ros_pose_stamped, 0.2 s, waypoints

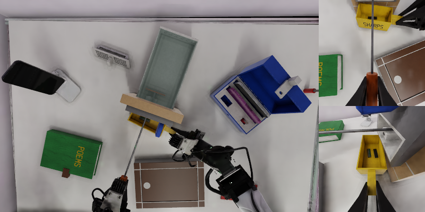R 400 -29 33, 38 77 -52, 89 -45 -1, 16. L 252 135 100, 50 -19 -84, -34 -94 1, 21. Camera 537 8 599, -8 2 -100, 0 -100 -2
right_pose: {position: {x: 0.3996, y: -0.0287, z: 0.0333}, orientation: {x: -0.744, y: -0.453, z: -0.416, w: 0.262}}
right_gripper: {position: 0.0160}
left_pose: {position: {x: 0.2520, y: 0.1353, z: 0.0995}, orientation: {x: 0.946, y: -0.165, z: 0.274, w: 0.052}}
left_gripper: {position: 0.0209}

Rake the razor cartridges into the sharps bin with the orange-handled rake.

right_gripper: {position: 0.0001}
left_pose: {position: {x: 0.2451, y: 0.1385, z: 0.0963}, orientation: {x: 0.949, y: -0.166, z: 0.265, w: 0.046}}
left_gripper: {position: 0.0104}
